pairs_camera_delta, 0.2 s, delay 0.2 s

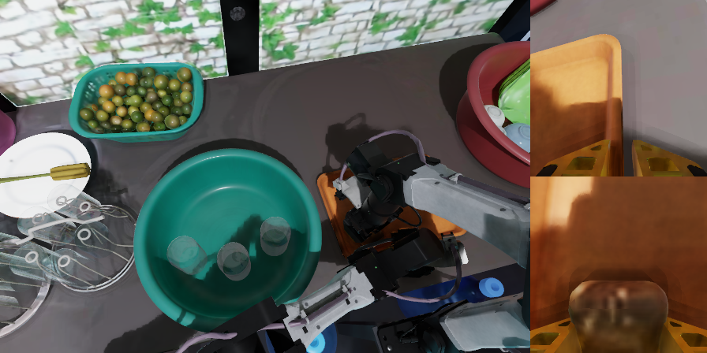R 230 114 697, 2 47 88, 82 -51 25, 46. L 368 153 684, 77 -10 63, 23 97 -13, 12. Camera 700, 0 -43 -90

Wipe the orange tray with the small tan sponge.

R: position x=-22 y=+7 z=-6 rotation rx=-0.3 ry=+0.4 rz=-1.0 grip=-6 | L: position x=-2 y=+4 z=+3 rotation rx=+0.3 ry=-0.5 rz=+0.8 grip=-6
